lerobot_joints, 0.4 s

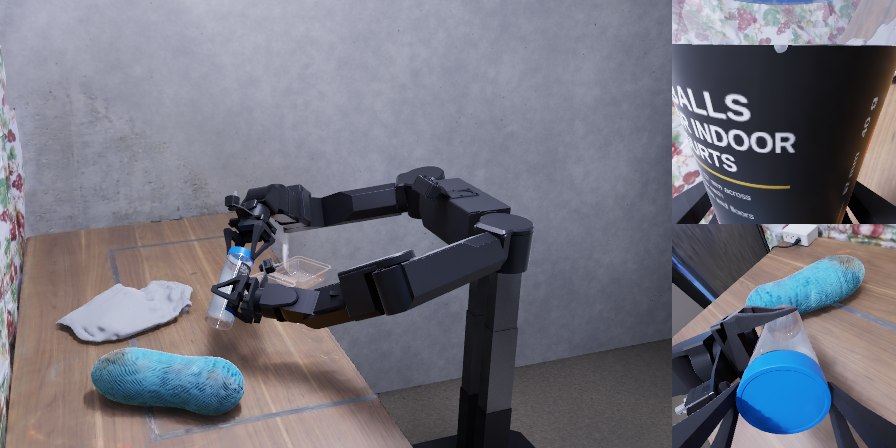R joints -75 29 56 -95 -85 -21 59, 662 -31 227, 48 67 -56, 66 -70 -27, 65. L joints 94 -27 -121 90 45 38 -3, 729 34 163, 82 -57 0, -33 -47 -82, 60. Torso joints 100. Base. Camera 991 1548 888, -31 -89 -34, -94 33 0
{"right_j1.pos": -74.9, "right_j2.pos": 28.9, "right_j3.pos": 56.0, "right_j4.pos": -95.0, "right_j5.pos": -85.3, "right_j6.pos": -20.8, "right_j7.pos": 59.2, "right_grip.pos": 65, "left_j1.pos": 93.9, "left_j2.pos": -27.3, "left_j3.pos": -120.5, "left_j4.pos": 90.3, "left_j5.pos": 44.6, "left_j6.pos": 37.8, "left_j7.pos": -3.1, "left_grip.pos": 60, "t1.pos": 100.0, "forward.pos": 0.0, "left.pos": 0.0, "turn_left.pos": 0.0}

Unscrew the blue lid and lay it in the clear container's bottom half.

{"right_j1.pos": -78.5, "right_j2.pos": 31.0, "right_j3.pos": 61.0, "right_j4.pos": -88.8, "right_j5.pos": -70.8, "right_j6.pos": 13.9, "right_j7.pos": 55.9, "right_grip.pos": 24, "left_j1.pos": 93.9, "left_j2.pos": -27.3, "left_j3.pos": -120.6, "left_j4.pos": 90.4, "left_j5.pos": 44.6, "left_j6.pos": 38.0, "left_j7.pos": -3.1, "left_grip.pos": 19, "t1.pos": 100.0, "forward.pos": 0.0, "left.pos": 0.0, "turn_left.pos": 0.0}
